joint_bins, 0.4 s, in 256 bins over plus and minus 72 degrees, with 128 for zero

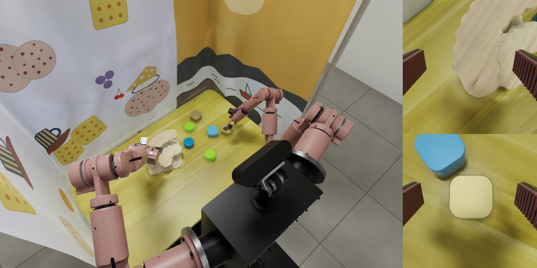R joints -79 100 140 -124 17 116 -52, 440 -365 81, 39 20 -90, 45 -89 -1, 81. L joints 156 -97 -110 -75 -153 4 -12, 514 81 174, 44 -32 -84, -64 -77 -4, 81. Camera -143 292 1226, 44 -36 -82, -63 -78 0

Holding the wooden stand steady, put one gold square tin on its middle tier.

128 128 128 128 128 128 128 255 132 128 127 132 128 128 128 253
